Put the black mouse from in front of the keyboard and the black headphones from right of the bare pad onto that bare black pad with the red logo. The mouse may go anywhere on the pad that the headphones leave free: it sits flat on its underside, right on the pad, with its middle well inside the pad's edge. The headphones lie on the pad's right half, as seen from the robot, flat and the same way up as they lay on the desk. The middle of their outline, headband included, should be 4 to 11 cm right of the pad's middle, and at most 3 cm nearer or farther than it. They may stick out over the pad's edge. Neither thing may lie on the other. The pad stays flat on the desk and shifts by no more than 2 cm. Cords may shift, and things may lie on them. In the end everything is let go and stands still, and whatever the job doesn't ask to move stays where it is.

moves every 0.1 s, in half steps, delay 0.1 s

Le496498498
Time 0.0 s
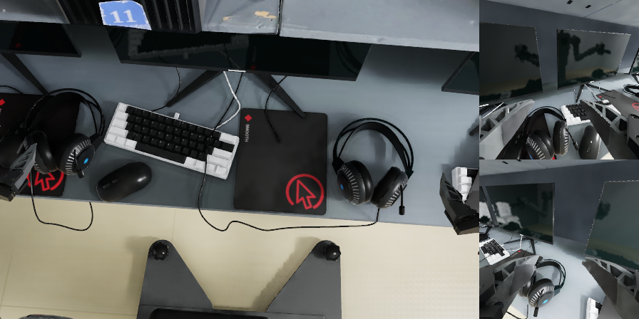C572 R601698312471528591595498531079e573714201 L400698329544526586589500454079e415719219

L498496504498502504500e486492497
L499494506497504506500e469484495
L499490510495504508500e455476492
L501492512491506513500e443466491
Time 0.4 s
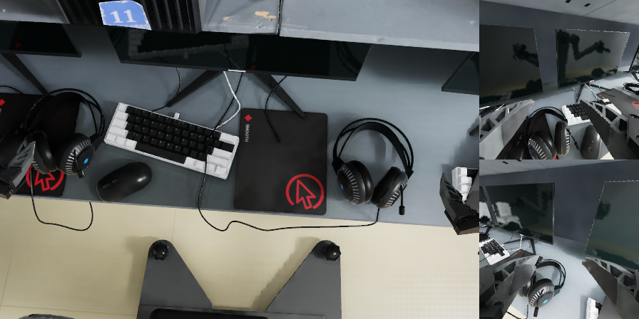C572 R601698312471528591595498531079e573714201 L400696330545527585588501453079e412717219

L507492515489510515500e433454492
L512496519487510517500e425444494
L516502523484512519500e422432499
L524508524482514520500e418420507
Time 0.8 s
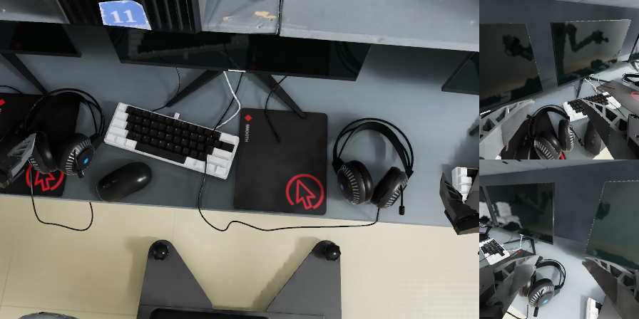C572 R601698312471528591595498531079e573714201 L402694334546539580585508447079e397706218

L530516524480514522500e421410513
L538528521476516522500e426402524
L544538520472516522500e433396538
L546550518470516525500e442392549
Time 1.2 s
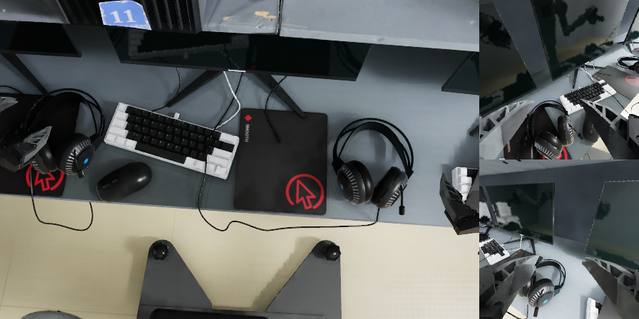C572 R601698312471528591595498531079e573714201 L407696339547554570578511439079e382691220

L551560512468516527500e453390560
L552570504466516527500e466390571
L552578496468516527500e480396578
L547586488468516529500e495404585
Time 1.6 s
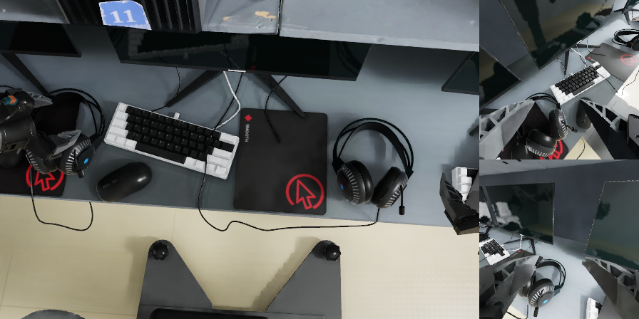C572 R601698312471528591595498531079e573714201 L419708342541577548568510427079e372666235

L544590478466516531500e508414594
L540588475468514531500e520424597
L533586467470514529500e530434594
L527580466474514528500e536446589
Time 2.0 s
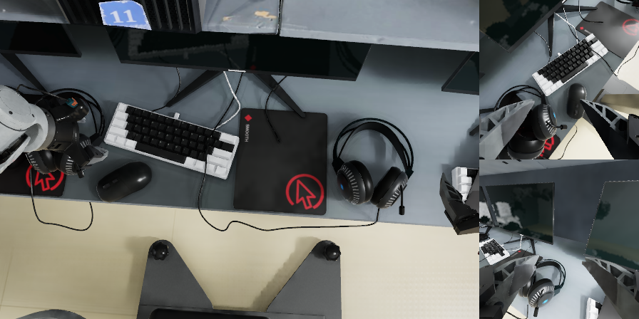C572 R601698312471528591595498531079e573714201 L429725338527593525558505419079e374648254

L521578462476514528500e541458585
L517570460478514526500e545468577
L513560463482512522500e544478567
L509550467484510519500e541484555
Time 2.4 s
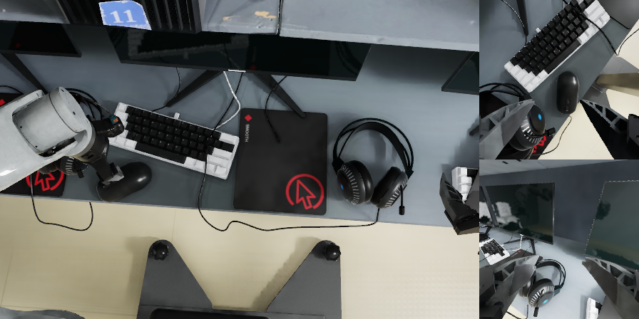C572 R601698312471528591595498531079e573714201 L433740331511599508549502413079e382640270

L506540473487508517500e534490545
L504528482493506511500e525494532
L501518486495502506500e515496517
L500508494e507500507
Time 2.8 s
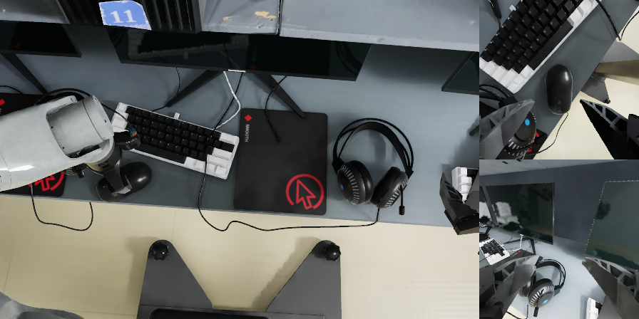C572 R601698312471528591595498531079e573714201 L435746327501600501544500410079e388638278

hold
hold
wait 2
L502512502
L506524501500498500500
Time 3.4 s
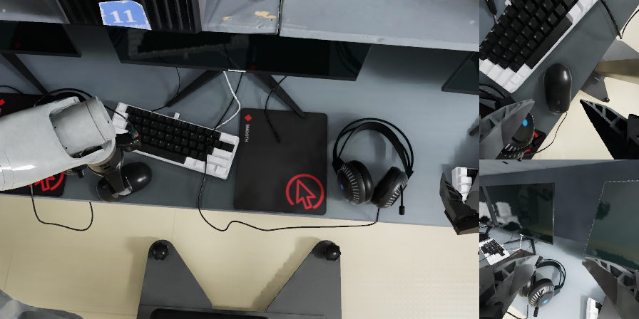C572 R601698312471528591595498531079e573714201 L435747326500600500545500411079e389638279

L506522500
L504522500e522484520
L504526502500496500500e528480524
L494520500
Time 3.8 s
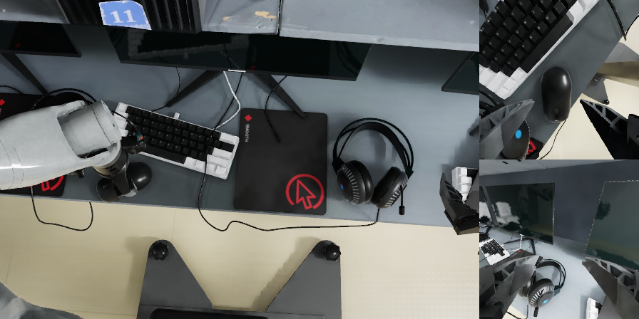C572 R601698312471528591595498531079e573714201 L436752326501600500546499411079e392638282

L496522500
L500528498
L502524498e521492516
L502522498e524490518
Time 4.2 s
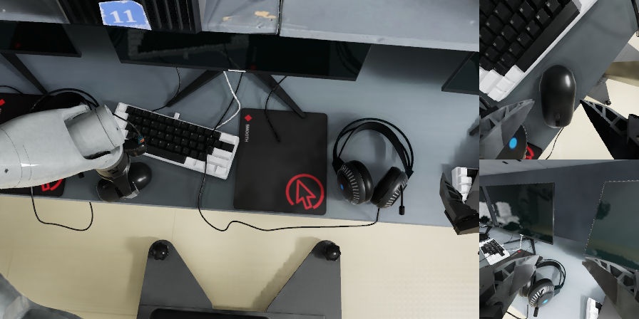C572 R601698312471528591595498531079e573714201 L436757326500600499547499412079e394638285

L494524502
L496522500
L500512498500500500473
L500504500500500500473e506494503
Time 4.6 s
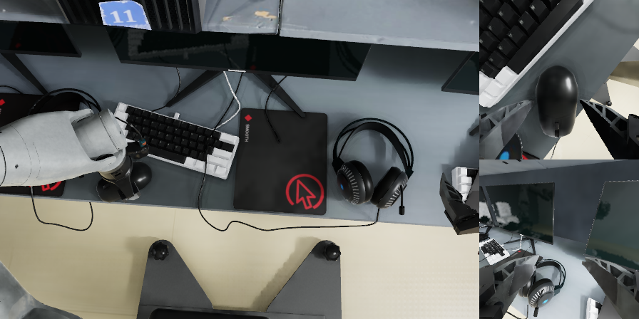C572 R601698312471528591595498531079e573714201 L436761326500600500547500412073e397638288

L500502500500500500485e506492503
L500500498500500500486
L500500498500500500486
L514474495
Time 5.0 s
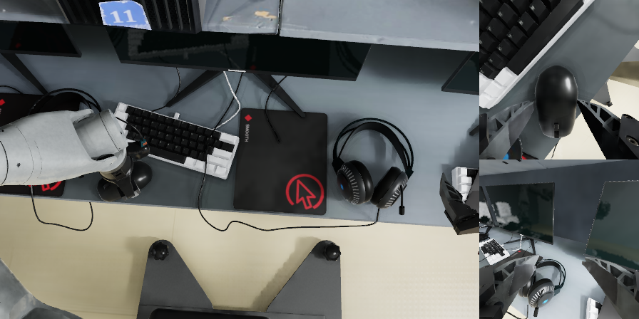C572 R601698312471528591595498531079e573714201 L436761326500600500547500412067e398637288

L529446490
L548434492
L555438491e524450498
L559442487e536444503
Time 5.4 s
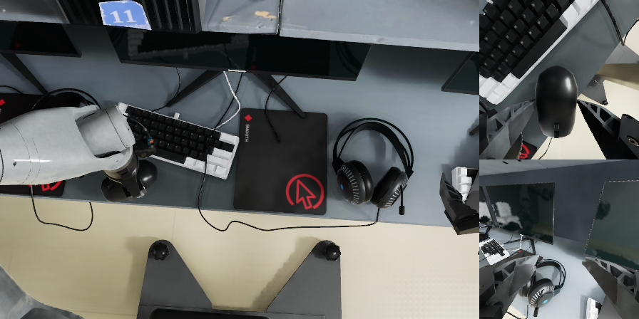C572 R601698312471528591595498531079e573714201 L443752324500600499547499412067e399633287

L555444487
L530468494
L512488501e510486499
Le506490500
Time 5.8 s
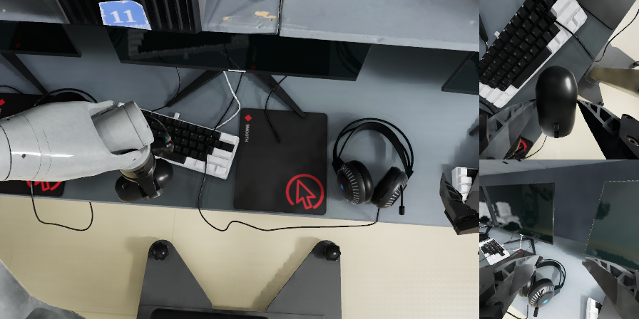C572 R601698312471528591595498531079e573714201 L451744322500600500547500412067e404625287

hold
hold
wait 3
L507500507502502498490e504498502
L521500530508512497490e517496511
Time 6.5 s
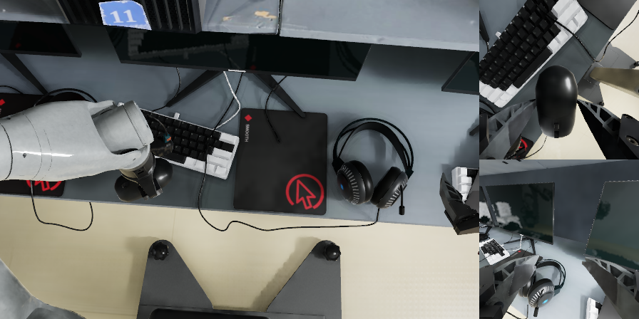C572 R601698312471528591595498531079e573714201 L452744322500600500546500411067e405624288

L539498559518526497490e538492519
L569498577523540492490e556490527
L593496579523554492490e575490532
L614496571521566492490e589492535
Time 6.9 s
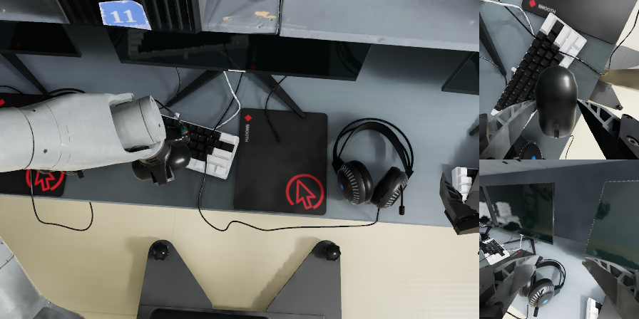C572 R601698312471528591595498531079e573714201 L463743334506599512524510404067e414623292

L633498551520580494490e601496532
L640504522514590499490e609500527
L638512490506596505490e614506521
L622518468503598512490e613512511
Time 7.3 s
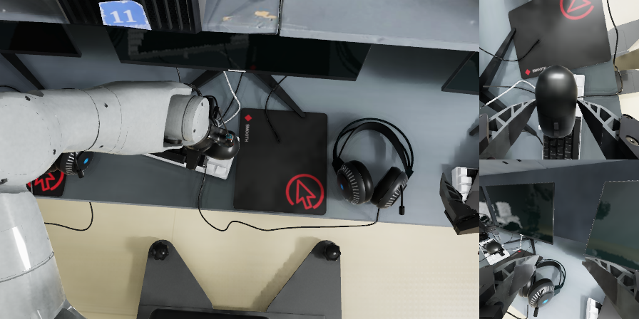C572 R601698312471528591595498531079e573714201 L490743342519597515464521409067e435622298

L598522454499596516490e609514503
L574526448498590522490e600518496
L550524454498580526490e588520493
L535520461498566522490e571518490
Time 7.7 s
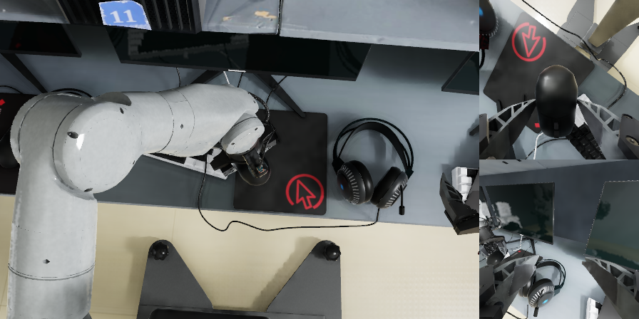C572 R601698312471528591595498531079e573714201 L508748332511599503412511454067e456624298

L522514474500548518490e553514490
L509508487501528512490e530510494
L506502498500510504490e510504497
hold
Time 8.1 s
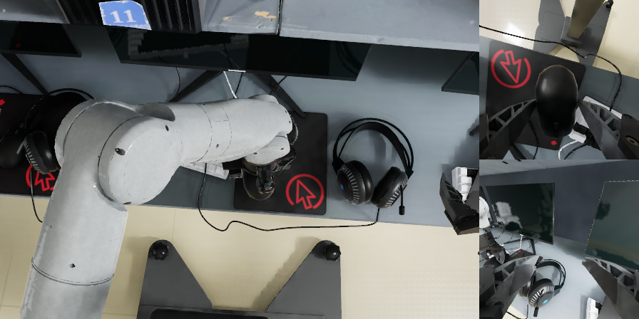C572 R601698312471528591595498531079e573714201 L512750327500600500402500483067e466627296

hold
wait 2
L502510498
L502518498
L502520498500502500490
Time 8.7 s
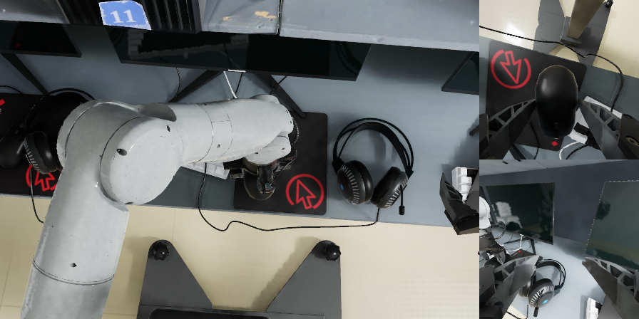C572 R601698312471528591595498531079e573714201 L512751327500600500401500483067e466628297

L500518502e485522513
L500516502e481522516
L504514498500500498490
L502512500
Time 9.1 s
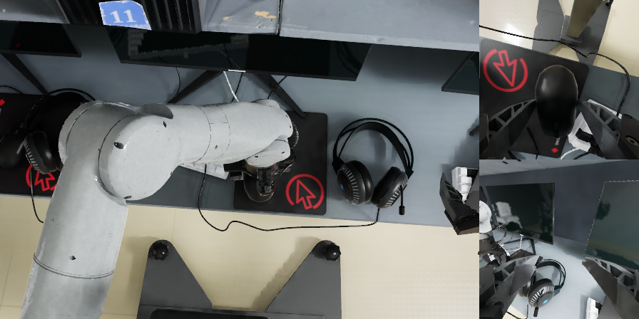C572 R601698312471528591595498531079e573714201 L512754327499600500401499484067e465631299

L500512502500502500490
L500510502
L500510500
L500510502e491514507
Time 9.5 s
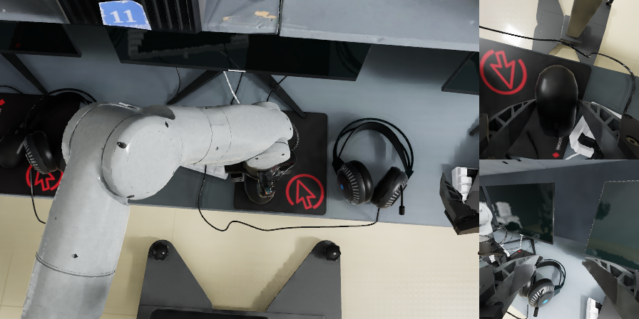C572 R601698312471528591595498531079e573714201 L513757326500600500401500485067e465633299

L498510502e489514509
L502510500500502498490
L502510500
L500510502
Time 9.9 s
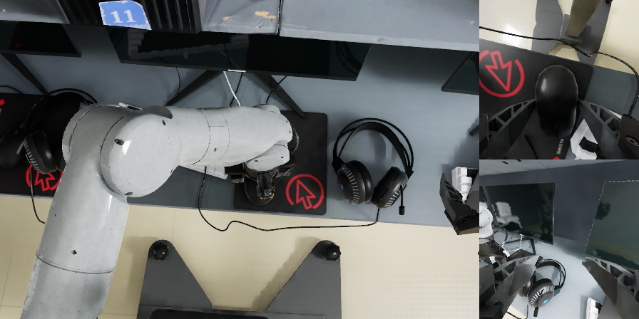C572 R601698312471528591595498531079e573714201 L513759326500600500401500486067e465635300

L498510502
L498510502
L500510502
L500506502
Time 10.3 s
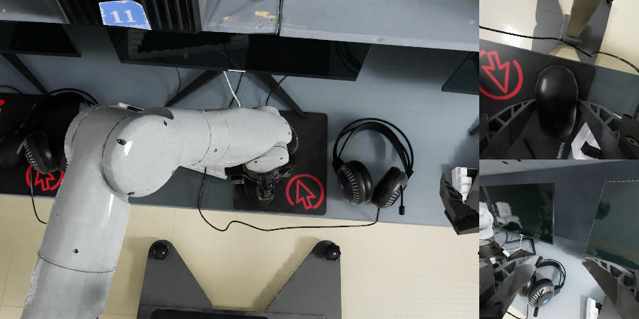C572 R601698312471528591595498531079e573714201 L513760326500600500401500486067e465637300

hold
hold
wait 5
L500502502500500500514
L500502502500500500513
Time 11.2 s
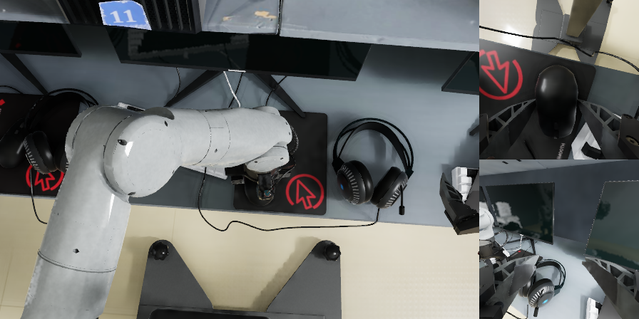C572 R601698312471528591595498531079e573714201 L513761326500600500401500486067e465637300

L498502502502502500510
hold
hold
hold
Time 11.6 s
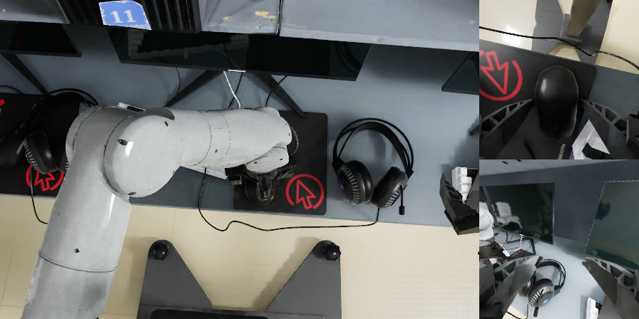C572 R601698312471528591595498531079e573714201 L513761326500600500401500487078e465637301

L490462499
L481422494
L461412487
L444424477
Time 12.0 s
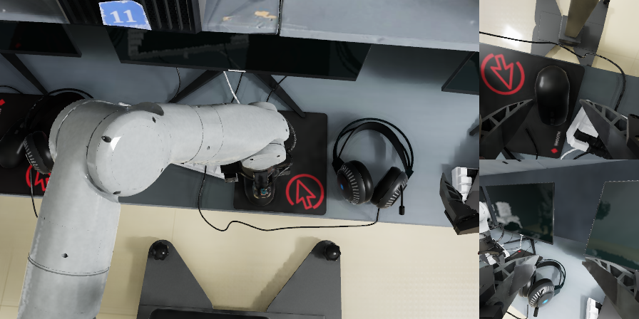C572 R601698312471528591595498531079e573714201 L510752325500600500401500487078e461629299

L431434470
L429436470
L425438470
L425438470
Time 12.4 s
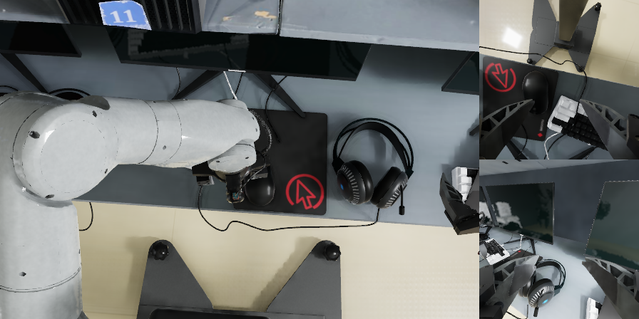C572 R601698312471528591595498531079e573714201 L498740320500600500401500487078e450616294

L425440468
L425440468
L454464482
L486488495
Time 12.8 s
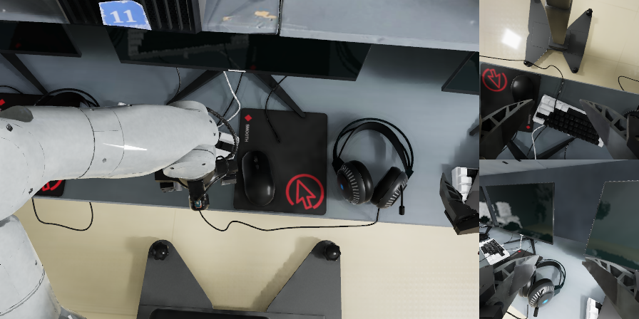C572 R601698312471528591595498531079e573714201 L482728313500600500401500487078e436604285

hold
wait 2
R500498502e504498498
R499492508500500498500e515490493
R495484516500498496500e531476487
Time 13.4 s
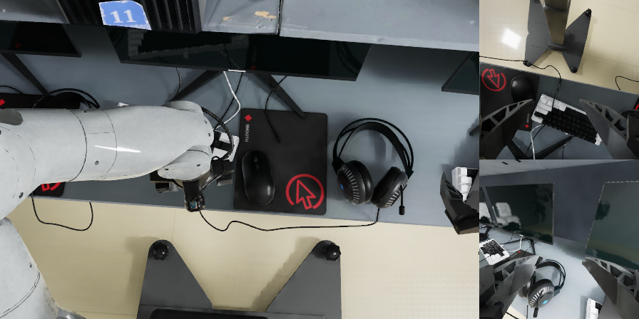C572 R601697312471528592595498531079e574713200 L481726313500600500401500487078e434603284

R488480525498496494500e547464484
R483482534493496493500e559452483
R471488539491496493500e567440484
R461498541488494495500e571428486
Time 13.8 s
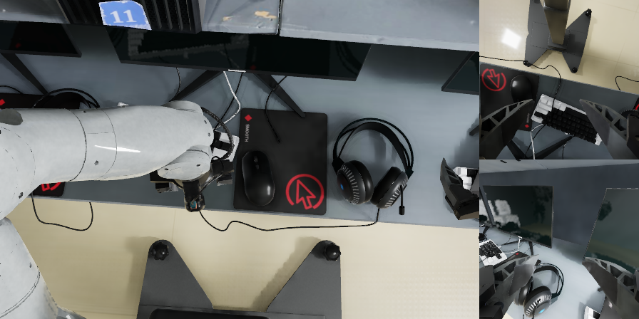C572 R599692319472530591595495531079e584705198 L481726313500600500401500487078e434603284

R449516542482492496500e574420496
R443532539478494496500e573414506
R434552532472494498500e567410514
R432574522466496499500e562408527
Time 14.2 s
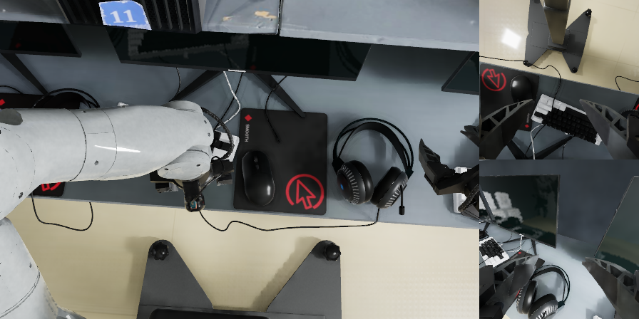C572 R590695328470541586594498534079e598689198 L481726313500600500401500487078e434603284

R431588510464496497500e555412538
R433600496461496495500e548418546
R440606481459498493500e538426551
R447602468461498491500e531436554
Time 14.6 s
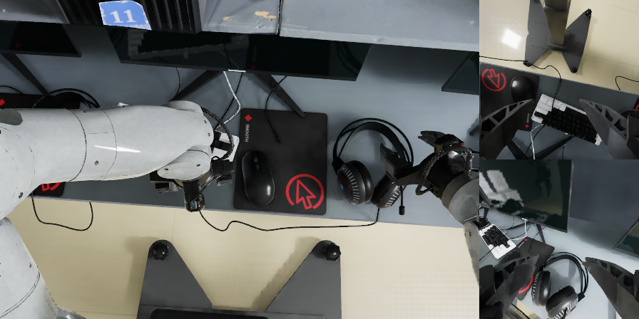C572 R578709330470558575594505534079e608674204 L481726313500600500401500487078e434603284

R455592464465496491500e522448550
R465580463469498493500e516460545
R475560468477498494500e509472535
R486536477486498495500e506484520
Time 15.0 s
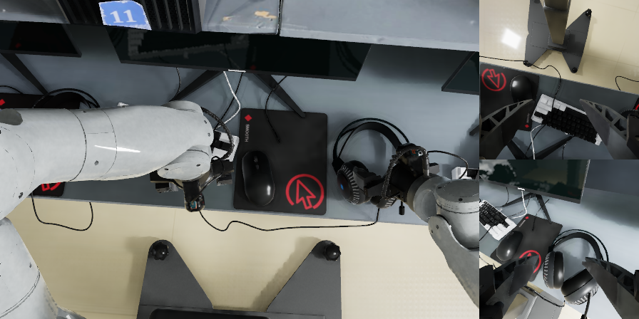C572 R569729323474578557594508532079e613662214 L481726313500600500401500487078e434603284

R493516489494498499500e503494508
R496504496
hold
hold
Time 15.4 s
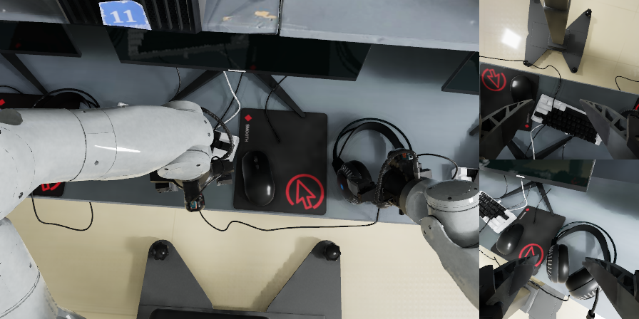C572 R568732321474581553594508533079e613661216 L481726313500600500401500487078e434603284

hold
R492518505486500495495
R485538509471498490495
R487546511467494485500
R493550509467496485500
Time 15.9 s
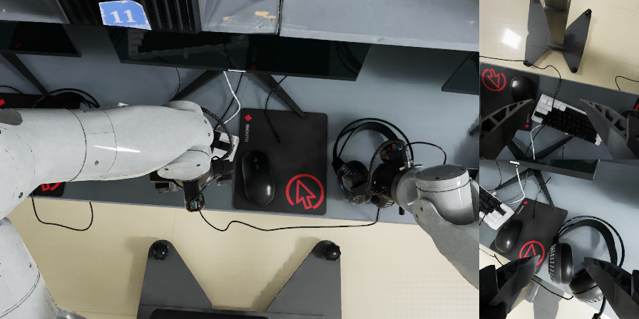C572 R566736322477588542594510532075e614653230 L481726313500600500401500487078e434603284

R495552508469496487500
R495554508469496487500
R495552508481498492500
R493550511496498496500
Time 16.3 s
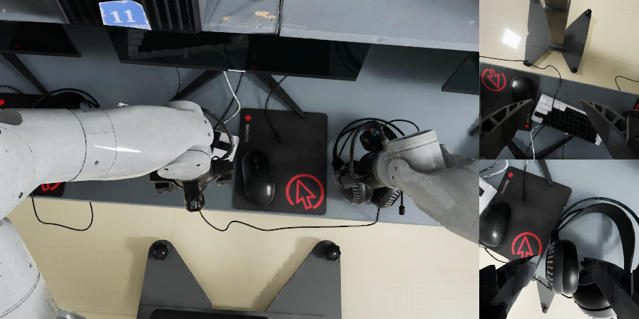C572 R564747324484596522594509532075e608642252 L481726313500600500401500487078e434603284

R498534502
R500512498498500498461e491494515
R502500502500500498461e495490508
R502500500500500500475
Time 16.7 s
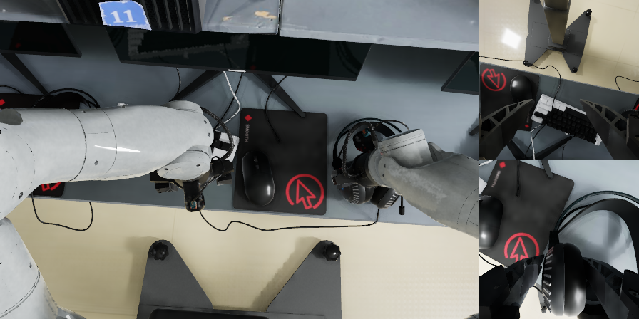C572 R563752325484597521594508532060e606643258 L481726313500600500401500487078e434603284

R502500500500500500485
R502500500500500500485
R504500500500500500485
R496482500
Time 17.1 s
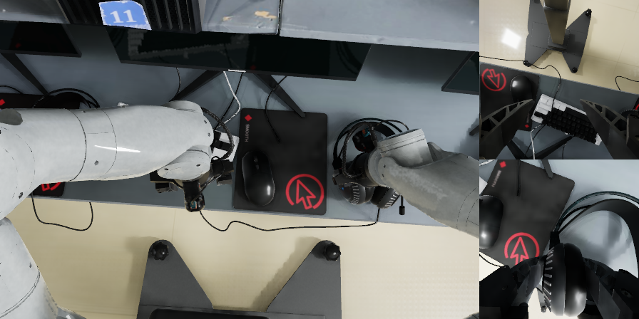C572 R563752325484597521594508533051e606642258 L481726313500600500401500487078e434603284

R490462501
R478454506
R471456508
R480472506
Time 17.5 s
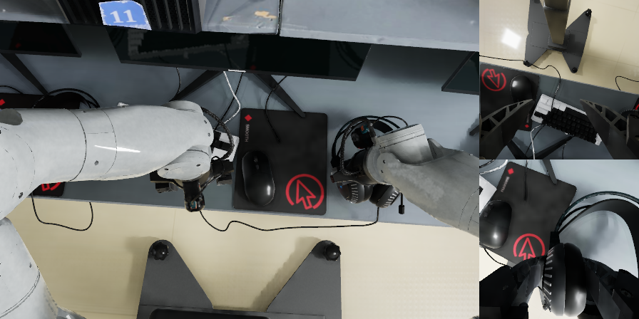C572 R560746324485597520594508532051e606640257 L481726313500600500401500487078e434603284

R492488505
R500496504
R500498502
hold
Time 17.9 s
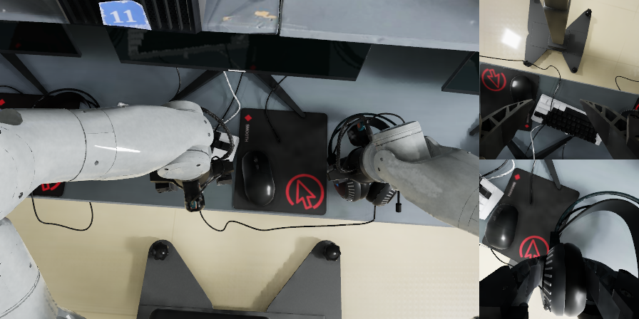C572 R558744325484597520594508532051e605639258 L481726313500600500401500487078e434603284

R500498502
R500496502
R500496502
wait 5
R469504509e486496525
R397514519502500500490e452492576
R340528507e423498611
R356532484496494500490e429506592
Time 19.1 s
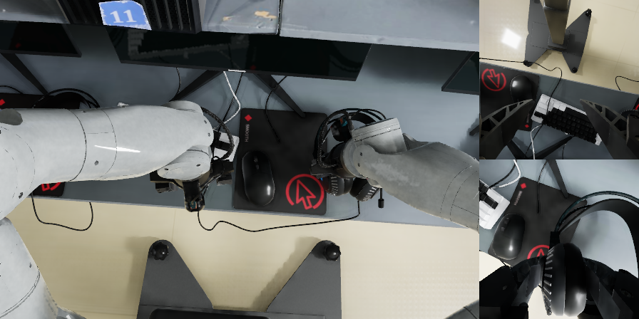C572 R546745328485596523595508530051e601638265 L481726313500600500401500487078e434603284

R430522480494494499490e463508543
R486508495
hold
hold
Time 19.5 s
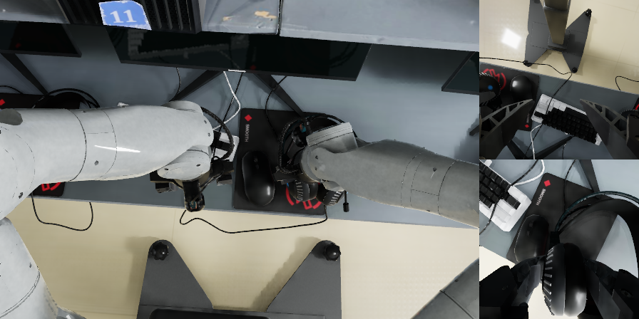C572 R532748326485597520594508533051e593639275 L481726313500600500401500487078e434603284

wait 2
R500506500
R500510500
R500512500
R500512500
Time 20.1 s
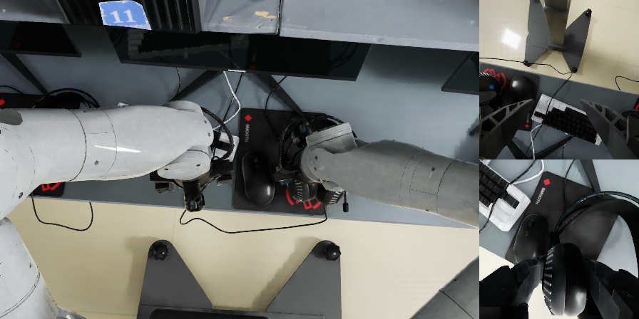C572 R532749326485597520594508532051e592639276 L481726313500600500401500487078e434603284

R502512498e485484509
R502510498e483480509
R506504500
R504502502
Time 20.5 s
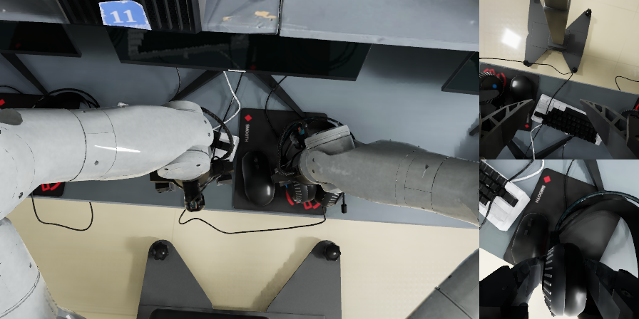C572 R532751326485597520594508533051e590638277 L481726313500600500401500487078e434603284

hold
hold
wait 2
R502500500500502500521
R502500500500502500521
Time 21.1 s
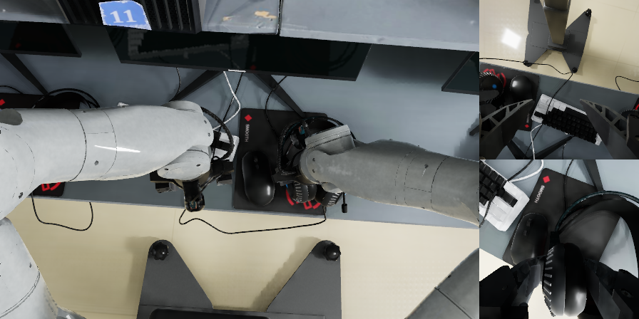C572 R532751326485597520594508533051e590638278 L481726313500600500401500487078e434603284

R500502498500500500514
R500502498
hold
hold
